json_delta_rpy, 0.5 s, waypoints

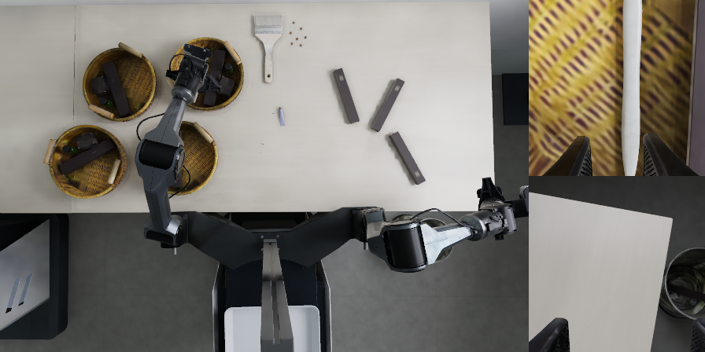R 52 -619 176, 9 -49 -87, -99 -16 -2, 56. L 451 226 63, 11 20 -97, -23 -95 -22, 24. Camera 110 2 1146, 4 1 -100, -3 -100 -1

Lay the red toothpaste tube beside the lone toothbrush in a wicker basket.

{"right": {"position": {"x": 45.8, "y": 32.6, "z": 23.5}, "rotation": {"roll": -1.7, "pitch": -0.4, "yaw": 9.5}, "grip": 0.57}, "left": {"position": {"x": -9.5, "y": -33.5, "z": 65.5}, "rotation": {"roll": -3.7, "pitch": -5.0, "yaw": 2.1}, "grip": 0.25}}
